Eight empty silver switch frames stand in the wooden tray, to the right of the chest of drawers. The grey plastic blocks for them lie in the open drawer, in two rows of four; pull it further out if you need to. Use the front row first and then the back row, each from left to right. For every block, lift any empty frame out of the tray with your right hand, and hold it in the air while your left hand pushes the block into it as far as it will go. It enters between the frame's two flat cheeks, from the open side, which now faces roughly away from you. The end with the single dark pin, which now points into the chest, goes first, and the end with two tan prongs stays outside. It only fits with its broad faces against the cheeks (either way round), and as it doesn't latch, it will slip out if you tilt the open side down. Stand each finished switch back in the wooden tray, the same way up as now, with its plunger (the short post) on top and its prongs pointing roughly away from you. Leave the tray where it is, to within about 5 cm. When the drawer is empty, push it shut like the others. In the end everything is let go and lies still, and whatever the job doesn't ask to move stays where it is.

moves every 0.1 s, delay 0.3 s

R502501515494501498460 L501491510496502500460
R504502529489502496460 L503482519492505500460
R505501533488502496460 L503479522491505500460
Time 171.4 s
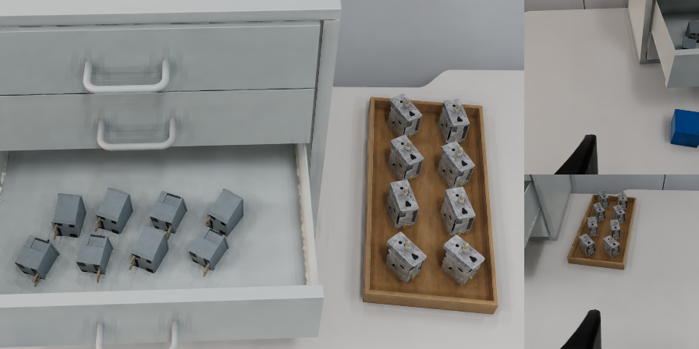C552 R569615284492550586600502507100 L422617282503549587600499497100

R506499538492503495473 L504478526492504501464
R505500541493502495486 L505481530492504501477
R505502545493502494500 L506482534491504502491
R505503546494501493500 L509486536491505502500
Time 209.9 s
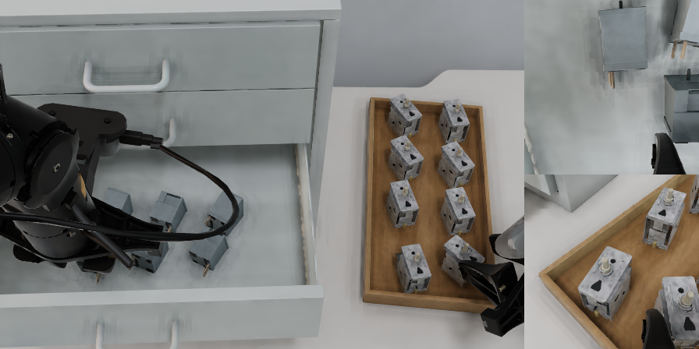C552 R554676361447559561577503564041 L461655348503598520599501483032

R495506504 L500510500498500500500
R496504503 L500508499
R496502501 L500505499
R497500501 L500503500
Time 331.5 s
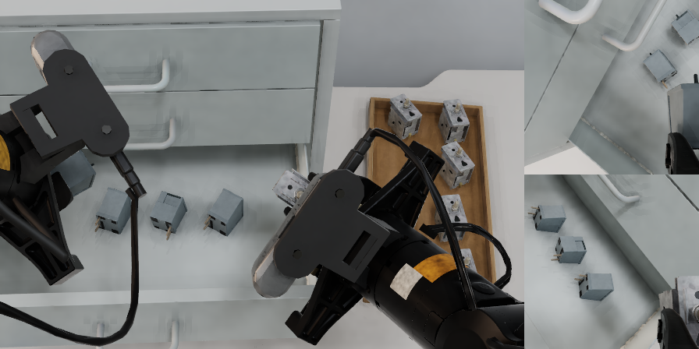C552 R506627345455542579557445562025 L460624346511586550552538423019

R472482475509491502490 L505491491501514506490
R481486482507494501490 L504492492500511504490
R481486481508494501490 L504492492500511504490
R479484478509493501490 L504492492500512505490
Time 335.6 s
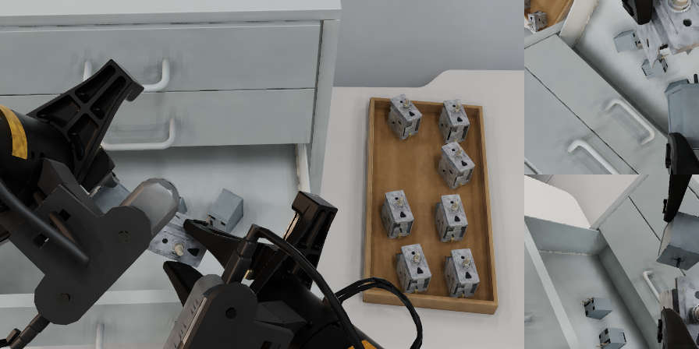C552 R485617328437524574544433560025 L470611335522585547430548447019

hold
L503503499500501501490
L507505498501501501490
L509506499
L510506500
L508504501
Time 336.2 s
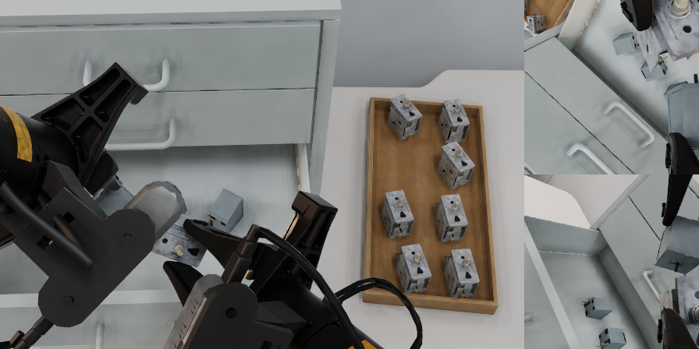C552 R485617328437524574544433560025 L471612335522585547430548447019

L506502501
L504499502
L503496503501499499490
L502496502503494492490
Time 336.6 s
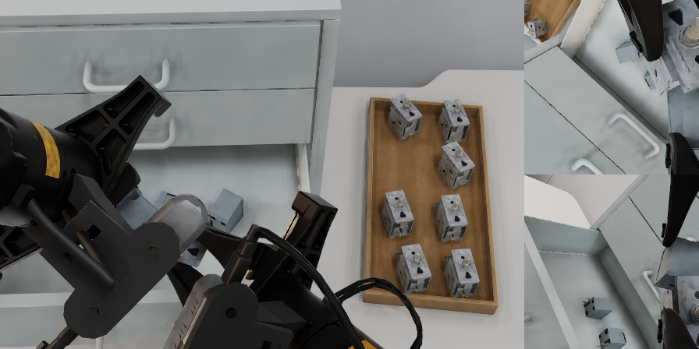C552 R485617328437524574544433560025 L474613334522585547429547448019

L501497501505490485490
L501498499506490484490
L500498498505491485490
L501498497504492486490
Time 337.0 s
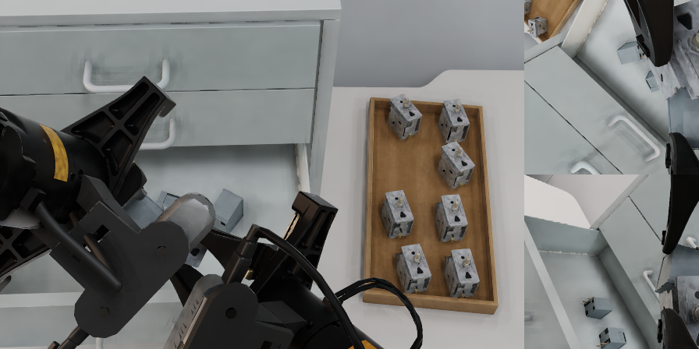C552 R485617328437525574544433560025 L474614335523584549432550446019

L501498496504492486490
L502497497503494489490
L503496497502497493490
L503496498501499496490
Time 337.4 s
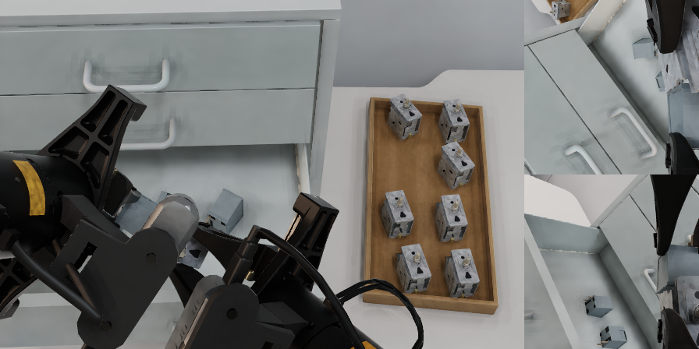C552 R485617328438525574544433560025 L474616334529578556446561442019

L503496498501500497490
L503495498
L503495498
L503496498
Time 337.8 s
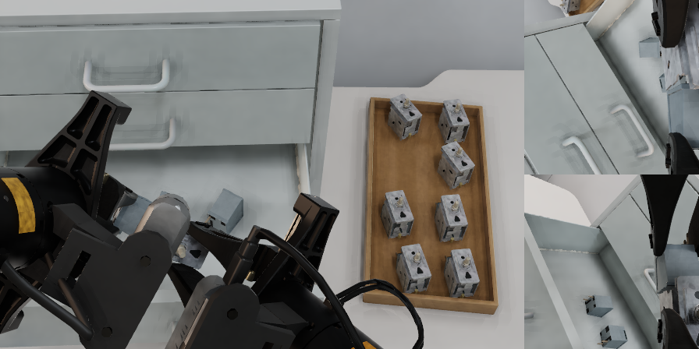C552 R485617328438525574544433560025 L474616334530576558451564441019

L503496498
L503495498
L503496498
R501502500 L502496498
R502502500 L501497498
R502503500 L501497498
R502503500 L501497498
R502503500 L501497498
R502503500 L501497498
R502503500 L501497498
R502503500 L501497498
R502502500 L501497498
R502502500 L501497499
R501502500 L501498500
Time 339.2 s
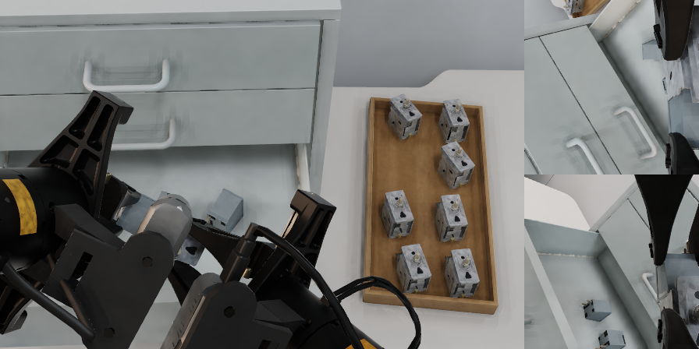C552 R485616328437524574545433560025 L474615334531575558452565442019

R501502500
R501502500
R501503500
R501502500
R501502500
R501502499
R500502499
R501502500 L500496496
R501503500 L499494493500499499490
R501502500 L499495492
R500503499 L498499493500499499490
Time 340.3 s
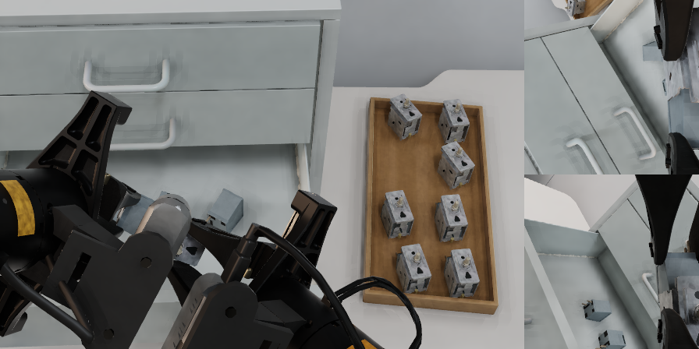C552 R485616328437524574545433560025 L474615333532575558453566441019

R500505499 L497501495
R501505500 L499502496
R502505501 L502503499499503499490
R502505501 L504505500497506497490
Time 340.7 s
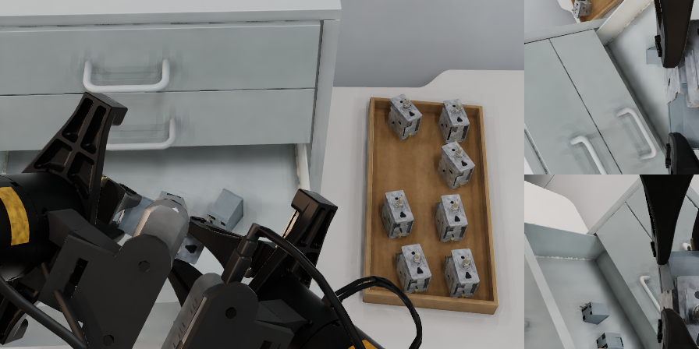C552 R485615328437523574545433559025 L475613332533574559455567441019

R502505501 L506506501497506497490
R502506501 L508507501497506498490
R502507501 L509509501497504498490
R502507501 L509509502497504499490
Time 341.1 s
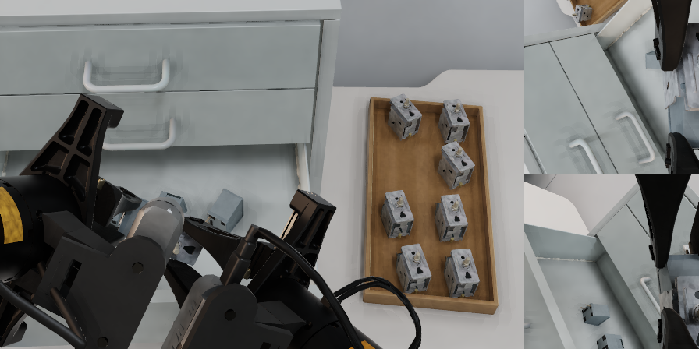C552 R484615328436523574545433559025 L475614331537573557456568441019

R502507501 L507508502498503499490
R502507502 L504506502
R501507501 L502505502
R501506501 L502504501
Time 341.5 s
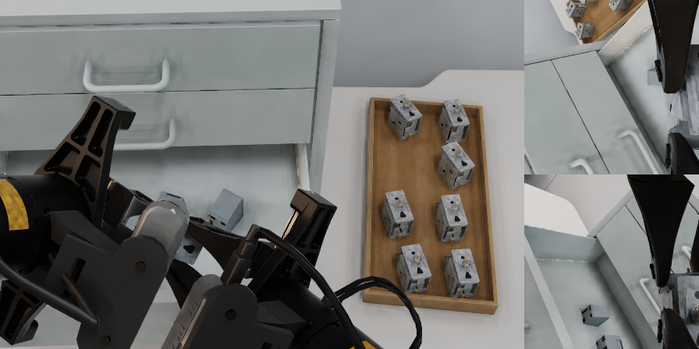C552 R485615328436522574545433559025 L478615331542573554456568442019

R501506501 L501504501
R501507501 L501505501
R501507501 L502505501
R501507501 L502504501
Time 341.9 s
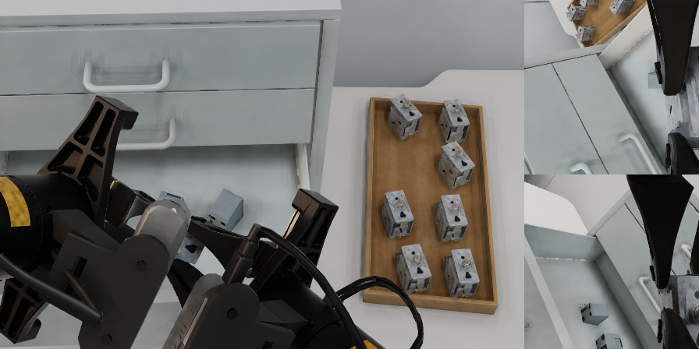C552 R485615328437523574545433559025 L478615332542573553456568442019

R501507501 L501504501
R501507501 L501504501
R500506501 L501505501
R500506501 L501505501
R500506500 L501504501
R500506500 L501504501
R500506500 L501505501499501501515
R500505500 L501505501499501501515
R500505500 L501504501499501501512
R501503500 L500505501
R501502500 L500505501
R501502500 L500505501
L500505502
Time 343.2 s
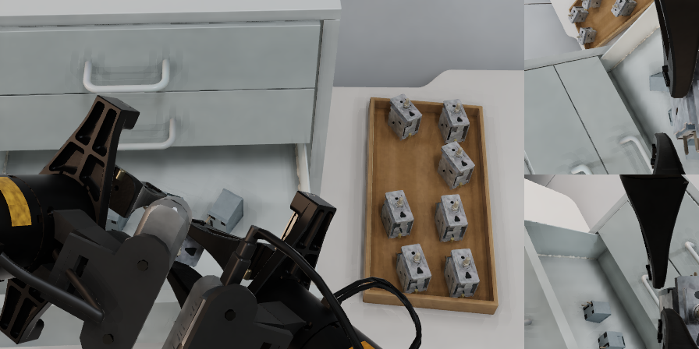C552 R485616328437523574544433559025 L478615332543573553456568442033

L493502502
L487500503
L482498502
L479496501
L485497499
L491500498
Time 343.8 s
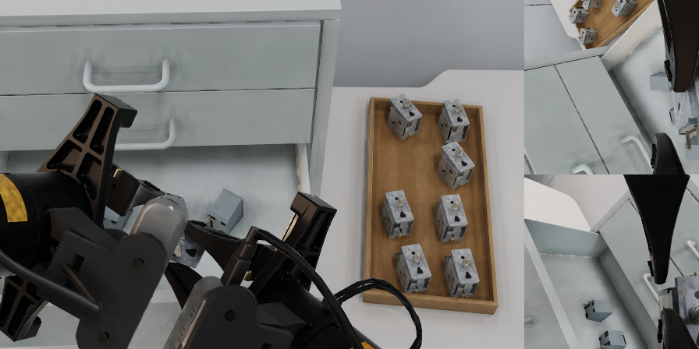C552 R485616328437524574544433560025 L477615332544573553456569442033

L495502498499500502473
L496502499499500502473
L496502499499500502486
L495502500
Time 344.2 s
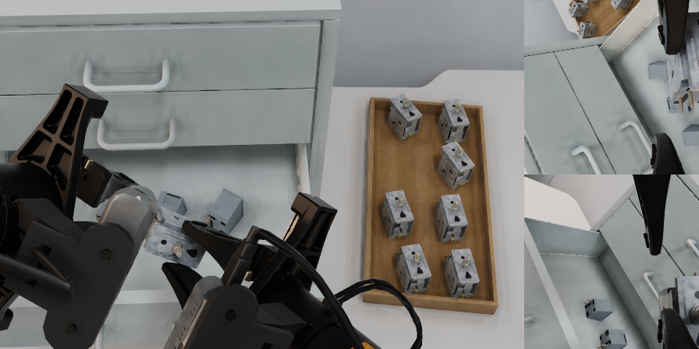C552 R485617328437524574544433560025 L474613332544573553456569442033

L495502500
L495502499
L495502499
L500505499
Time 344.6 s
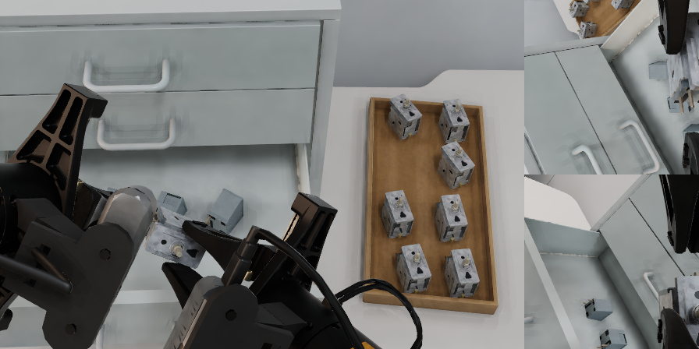C552 R485617328437524574544433560025 L474613332544573553456569442003

L504508499
L507509499
L508511500
L507512501
L507514501
L503512502499500503500
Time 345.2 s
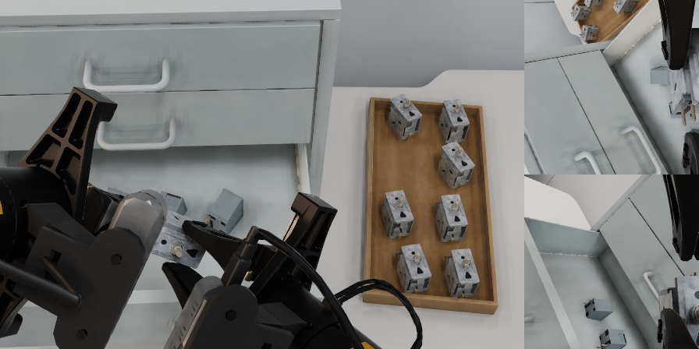C552 R485617328437524574544433560025 L476613331544572553457569442003

L500511502499500503500
L494507503
L491505503498500503500
L489504503498500503500
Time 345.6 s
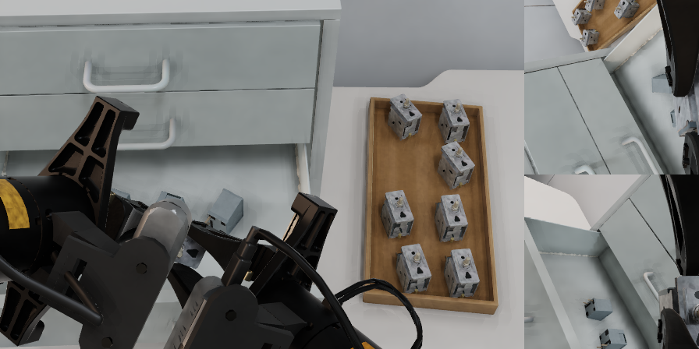C552 R485617328437524574544433560025 L479614331544572554457569442003

L488503502498500502500
L488501501
L488499500
L488499499
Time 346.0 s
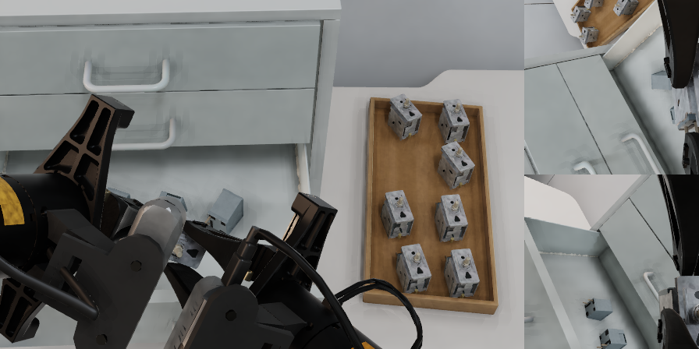C552 R485617328437524574544433560025 L478615332544572554456569442003

L491500499
L494501499
L495501499
L495501499
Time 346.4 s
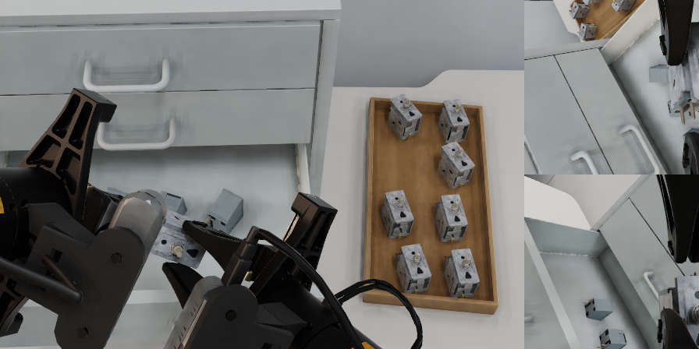C552 R485617328437524574544433560025 L475614332544572553457569442003

L496501499
L496501499
L496501499
L496501499
L496501499
L496501499
L496501500
L498500501
hold
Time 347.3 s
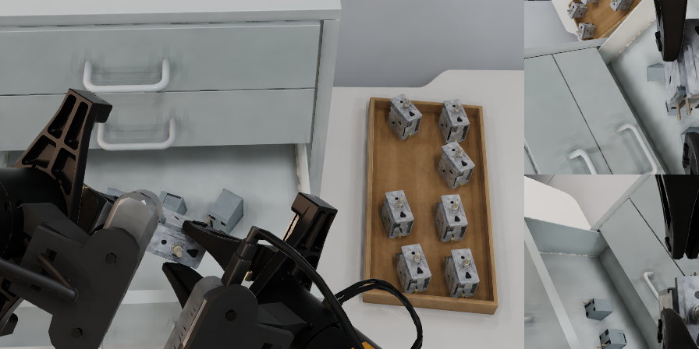C552 R485617328437524574544433560025 L474614332543573553456568442003

hold
hold
hold
hold
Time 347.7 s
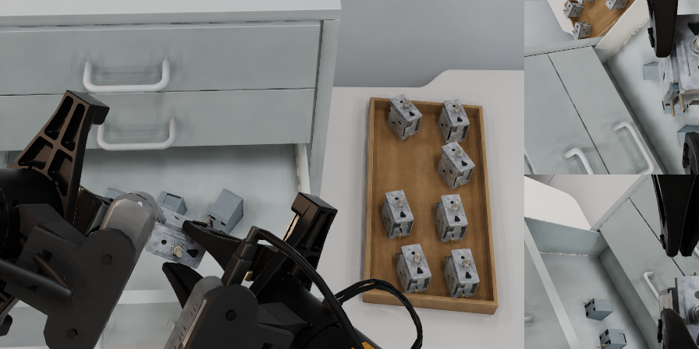C552 R485617328437524574544433560025 L474614332543574552455568441003

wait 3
R511504503498501500490 L493497501
R522509506496502501490 L486494501
R532510514491504504490 L488494500500500500530
R534506519487506507490 L495495499500500500530
R523501514490505506490 L500497499500500499517
R522502515489506506490 L500500502497494496500
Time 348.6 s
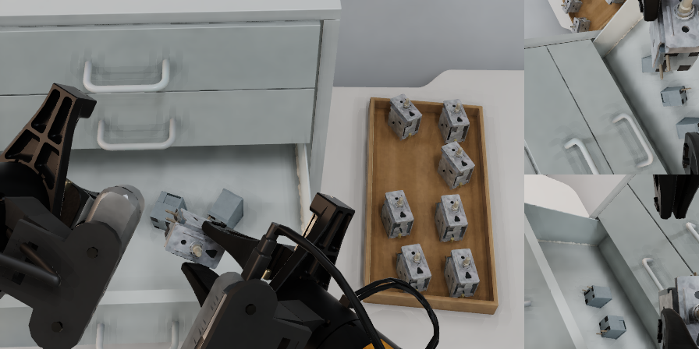C552 R490619330439527574546435561025 L471614333542574552455567441009

R526503519487508506490 L498502504494488493500
R521502516489506505490 L499502504494488493500
R522501519488508506490 L498504506493486492500
R524501522487509507490 L498507508493484491500
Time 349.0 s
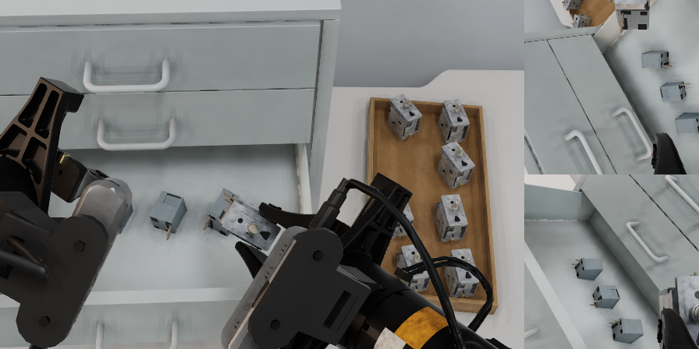C552 R499622335443534575554447565025 L470613333542574552457567439032

R518499517491507505490 L498507507494487493500
R520501519490509505490 L498508509494485493500
R523504523488511505490 L498510510493483492500
R528508529485514506490 L498512512491480490500
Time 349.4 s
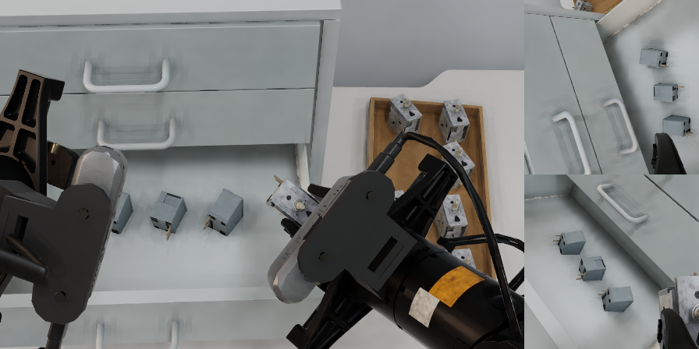C552 R506625341448541575563459566025 L470613333541575553471565430032

R529512531484515505490 L498512512491479489500
R519509520489510503490 L499509509494486492500
R518510521489510503490 L499509510495486492500
R520511525489512503490 L499510510494484492500
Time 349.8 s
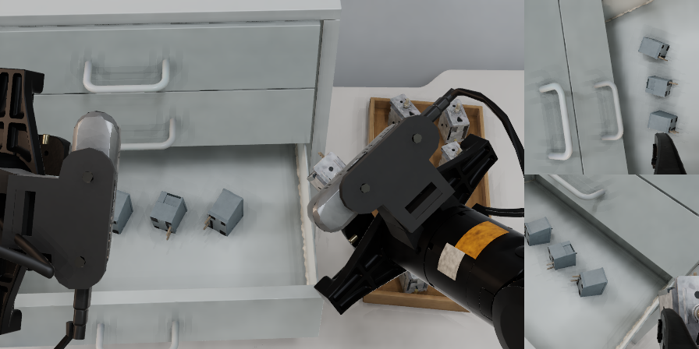C552 R516627349456550575575474561025 L468615336537576554492560420032

R517509521491510503490 L499510509495487493500
R518511523491511503490 L499511509494486493500
R519514526489513503490 L499512510494485492500
R516511523491512503490 L499511509495486493500
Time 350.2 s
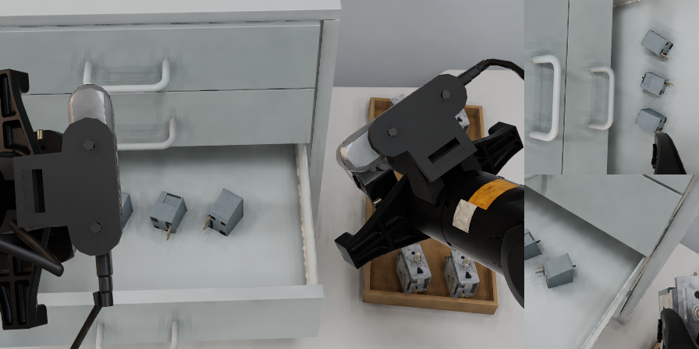C552 R523631356464559573583484554025 L468618338534577554510554416032

R517513525491513502490 L499511510495486492500
R518516528492514501490 L499512510495485492500
R517514526493512501490 L499511509495486493500
R517517527493513501490 L498513509495486493500
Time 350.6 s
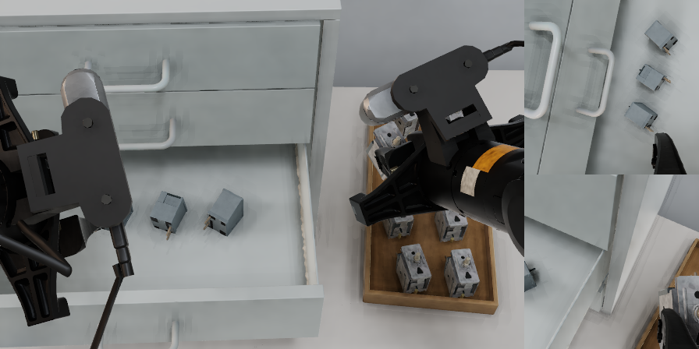C552 R529636364472566570590492543025 L468620340532578553527547416032

R517520529492513501490 L498514509495486493500
R515520529493513501490 L499513509495486493500
R515523529493513500490 L499514508495486493500
R514525529494514500490 L498515508495485493500
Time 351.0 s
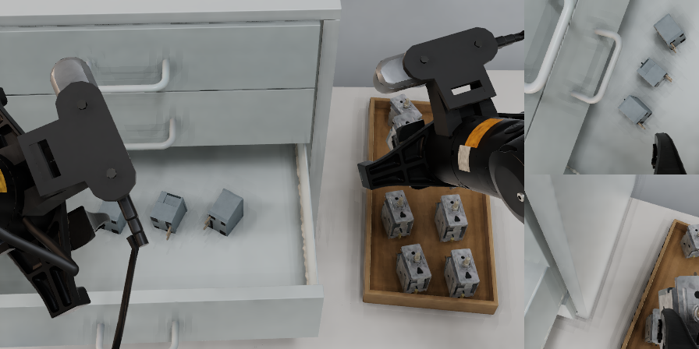C552 R534642372481572567595497530025 L467623342530580553542539418032

R514526530495514500490 L498515508495485493500
R513528529495514500490 L498517508494485494500
R512530528496513500490 L498518507494486494500
R512531528496513500490 L498517508495486494500
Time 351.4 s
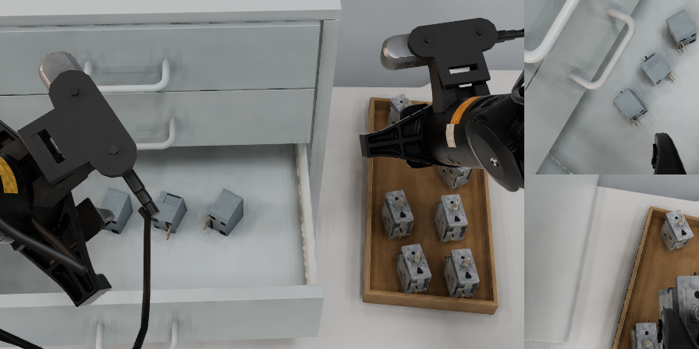C552 R539651382491577563599499515025 L467626344527581552558530424032

R509521519498509499490 L499512506497490495500
R506509510499505499490 L499515507496487494500
R503499504 L498519508495484493500
R501495503 L497525509493480492500
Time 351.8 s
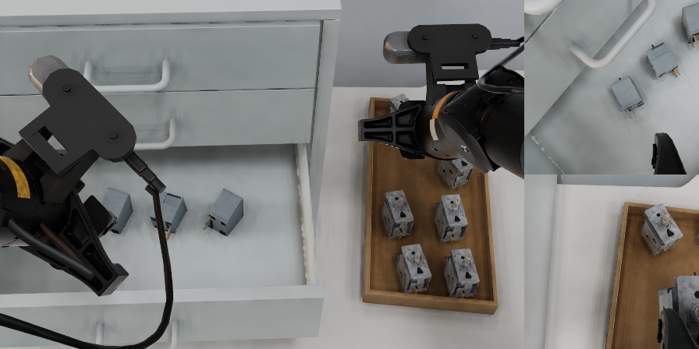C552 R542662390499581559600500501025 L466631345524583551570521432032

R501495503 L497527509492479491500
R501496502 L497529510493479492500
R501496502 L497528511494482493500
R501497502 L498521509496487495500
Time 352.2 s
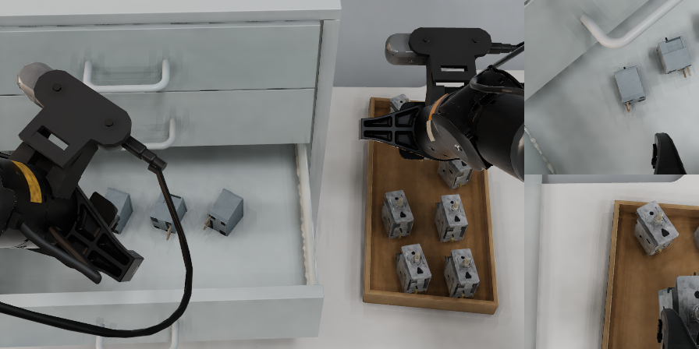C552 R543664391501581558600500498025 L465636347521585549583511445032

R501496502 L499518510498493497500
R501496502 L500515510500496498500
R501497502 L501513511501498498500
R501497502 L501511510
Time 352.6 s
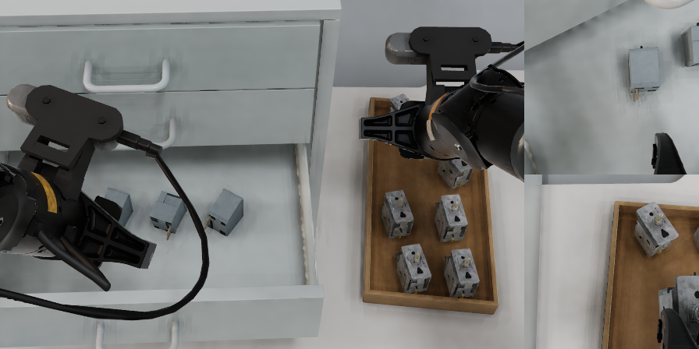C552 R543664391501581558600500498025 L464644350517587546592502461032

R501497502 L501510509501499499500
R501497502 L501509509
R501496502 L502509508501499499500
R501497501 L501509508
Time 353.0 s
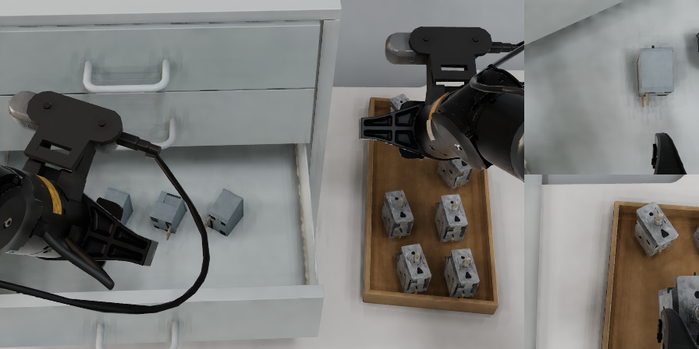C552 R543664391501581558600500498025 L464648352517587545593501463032

R501498501 L501507507
L501504506
L502502504
L502501504
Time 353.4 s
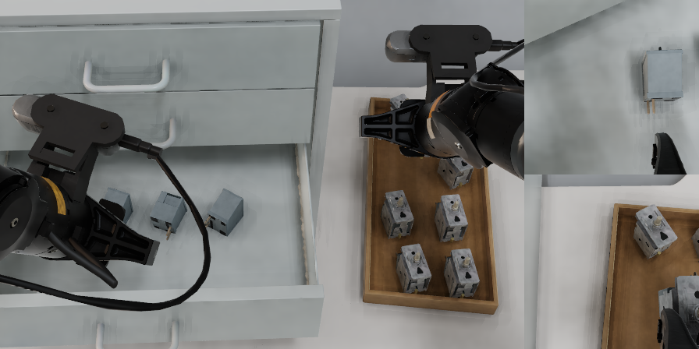C552 R543663392501581559600500498025 L463650353517588545593501464032

L502501504
L502501504
L502502503
L502502503
L502502502
L501501502
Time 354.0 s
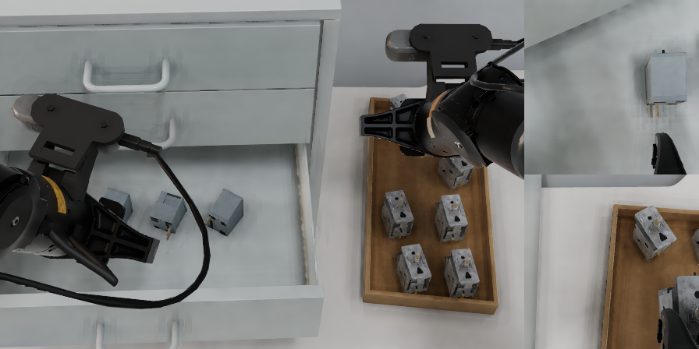C552 R543663392502581559600500498025 L463651354517588545593501464032

L501501502
L501501501
L501501502
L501501502
L501501502
L501501502
L501501501
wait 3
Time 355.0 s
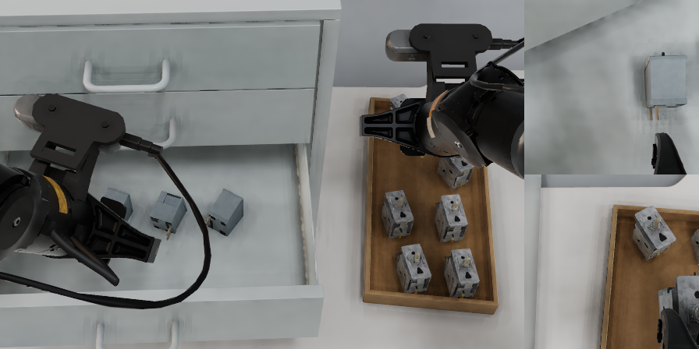C552 R543663392502581559600499498025 L464651354517587546593501464032

hold
R500513503496500500490
R500526505492501500490
R499534504490500500490
R498538501489500500490
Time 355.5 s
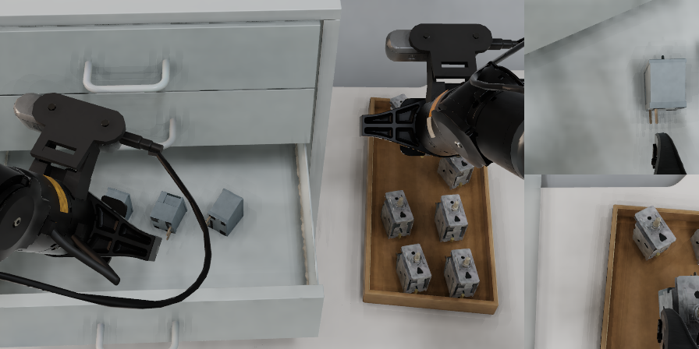C552 R543663392502581559600499498025 L464651355517587546593500464032

R498531499492500500490
R498524499495500501490
R498518500
R498515500
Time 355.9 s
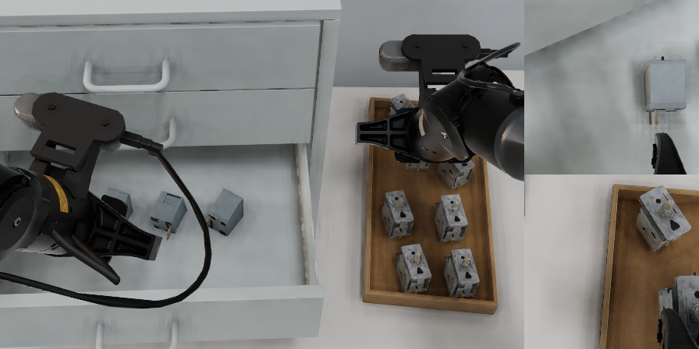C552 R543671394502585552600499498025 L464651355518587547593500464032

R498510500
R498506501
R498503501
R498503501
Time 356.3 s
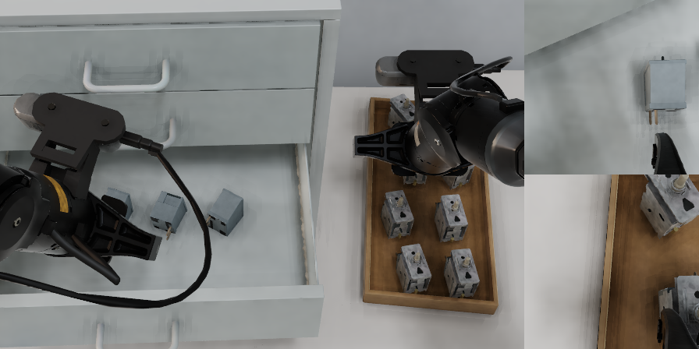C552 R543677394503588548600498497025 L464651355518587547593500464032

R498503501501500501517
R497503501500500501517
R497503500500500501514
R498503500
R498505498
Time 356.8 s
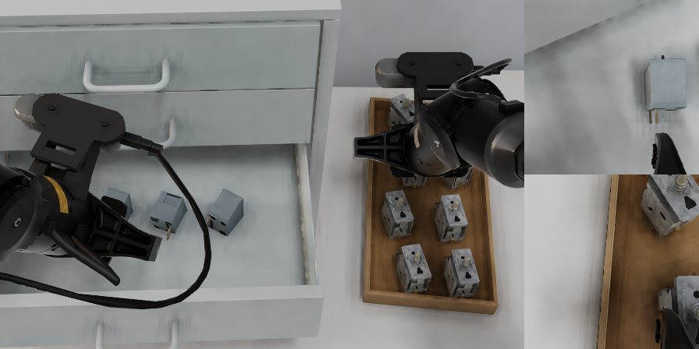C552 R544678394503587548600499497027 L464651355517587546593500464032

R498505498
R498505498
R498505498
R498505498
R499489490
R500473482499498500500
R506465482499495500500
R511462487499492500500
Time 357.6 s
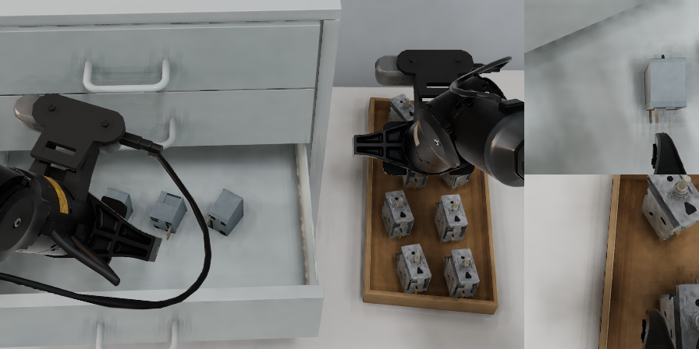C552 R543677394502587549600499498041 L464651355517587546593500464032

R515472492498488499500
R520483494496486499500
R520492495496484499500
R518497495496483500500
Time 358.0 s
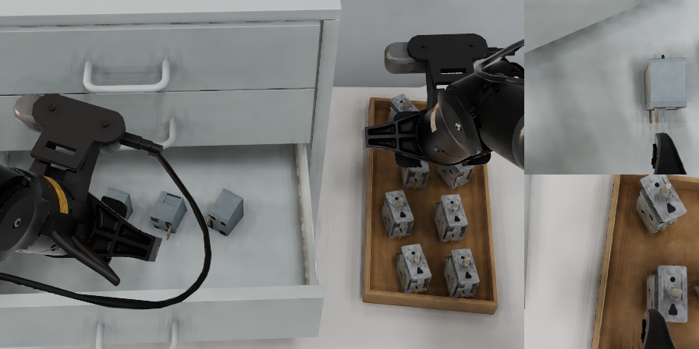C552 R545667390499587549600499504041 L464651355517587546593500464032

R516500497498483501500
R513502498500484501500
R509502499500487501500
R507504498500490501500
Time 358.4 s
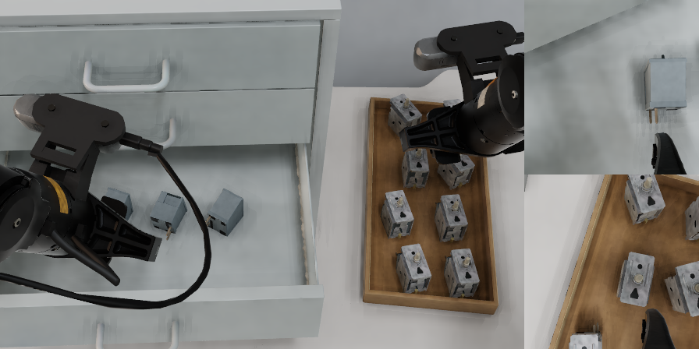C552 R551665389493589545598499518041 L464651355517587546593500464032

R505506497500492501500
R505509497500493501500
R505511497499494500500
R505511498499495500500
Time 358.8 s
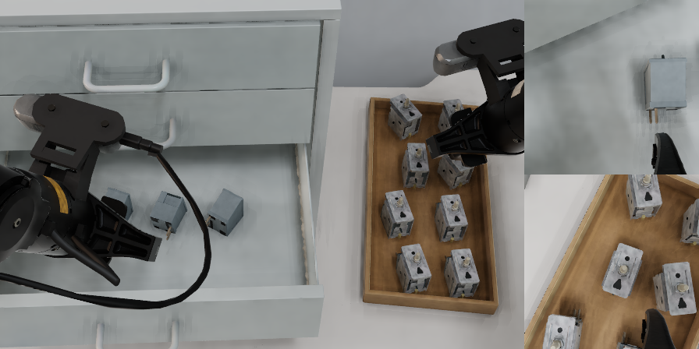C552 R555665389484588544594500534041 L464651355517587546593500464032

R505510498500495501500
R503506499500497501500
R502504499
R500503499
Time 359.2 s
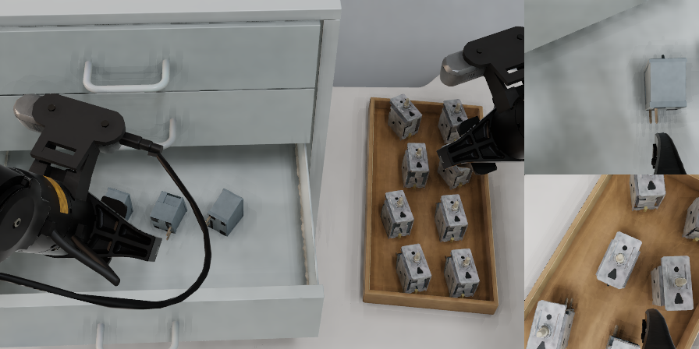C552 R557667389481588543592500540041 L464651355517587546593500464032

R500503499
R500503499
R500503499
R500502499
